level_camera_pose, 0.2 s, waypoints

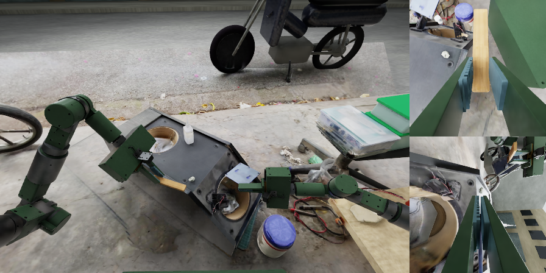R 133 563 333, -97 21 16, -17 -96 21, 3. L -150 472 317, 55 82 -18, -32 0 -95, 19. Base. Camera 933, 0 69 73, 100 0 0
R533641333403521516483404521003 L463618329555582482468500405019 B500500500

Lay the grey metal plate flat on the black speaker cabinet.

R514635349404527507476407526000 L463618329555581482468500405007
